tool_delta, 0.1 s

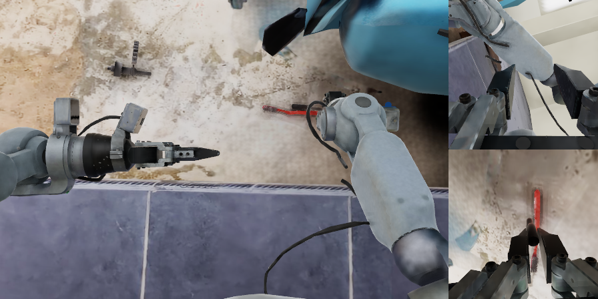R 217 1224 397, -3 93 38, -1 38 -93, 11. L -20 874 215, 100 -7 0, -7 -97 -25, 37. Camera 1338, 0 97 25, 100 0 0

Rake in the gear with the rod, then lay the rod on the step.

R496537481486499500489 L500500500500500500499
